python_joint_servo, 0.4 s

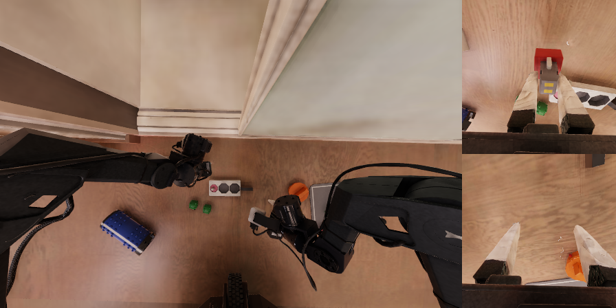R joints 35 124 -31 -62 -19 -55, 126 -132 92, -5 18 -98, 95 -29 -10, 63. L joints -32 115 -79 -1 29 -28, 289 128 92, -6 4 -100, 10 -99 -5, 20. Camera 357 7 605, -3 0 -100, -1 -100 0
right.servo_j([0.609, 2.170, -0.547, -1.078, -0.331, -0.960])
right.gripper.move(0.063)
left.servo_j([-0.551, 1.999, -1.370, -0.023, 0.510, -0.495])
left.gripper.move(0.020)

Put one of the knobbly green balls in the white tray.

right.servo_j([0.715, 2.252, -0.661, -1.076, -0.352, -0.986])
right.gripper.move(0.062)
left.servo_j([-0.437, 1.902, -1.284, 0.010, 0.445, -0.424])
left.gripper.move(0.000)
